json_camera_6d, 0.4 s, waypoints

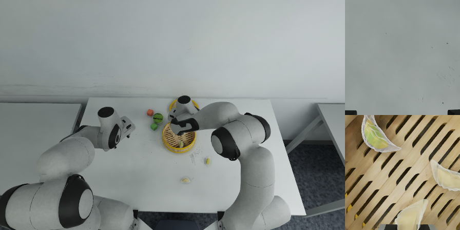R 66 80 1285, 2 58 82, -89 -37 28, 15. L -282 145 1086, 2 56 83, 71 -59 38, 78. Camera 1185, -2 -56 -83
{"right": {"position": [0.066, 0.080, 1.285], "rotation": [-0.463, 0.728, -0.505, -0.886, -0.370, 0.280], "gripper": 0.015}, "left": {"position": [-0.282, 0.145, 1.086], "rotation": [-0.707, -0.576, 0.411, 0.707, -0.593, 0.385], "gripper": 0.078}}

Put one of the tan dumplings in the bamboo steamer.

{"right": {"position": [0.062, 0.083, 1.311], "rotation": [-0.421, 0.752, -0.507, -0.907, -0.341, 0.248], "gripper": 0.009}, "left": {"position": [-0.282, 0.145, 1.087], "rotation": [-0.711, -0.574, 0.407, 0.703, -0.592, 0.393], "gripper": 0.078}}
